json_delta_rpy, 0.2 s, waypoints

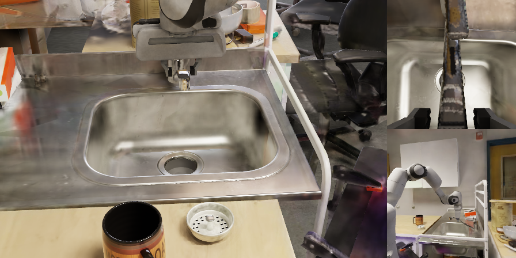R 595 -108 262, 0 -1 -100, -82 -57 0, 42. Camera 95 757 751, 40 -74 -54, -88 -48 0

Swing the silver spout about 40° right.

{"arm": {"position": {"x": -13.4, "y": -6.9, "z": 2.3}, "rotation": {"roll": 0.6, "pitch": 0.2, "yaw": 4.7}, "grip": 0.35}}
